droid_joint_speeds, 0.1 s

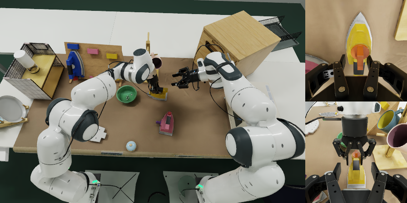R joints 9 8 -5 -117 71 115 -117, 584 -138 206, 10 86 -50, 99 -11 0, 64. L joints -24 31 -14 -88 -11 125 -111, 588 -43 86, -5 -29 -95, 100 -9 -2, 50. Camera -28 -24 1046, 48 1 -88, 3 -100 1

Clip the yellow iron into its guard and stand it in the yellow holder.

[0.00, 0.00, 0.00, 0.00, 0.00, 0.00, 0.00, 0.27, -0.01, 0.04, 0.00, 0.01, 0.00, 0.03, 0.00, 0.42]
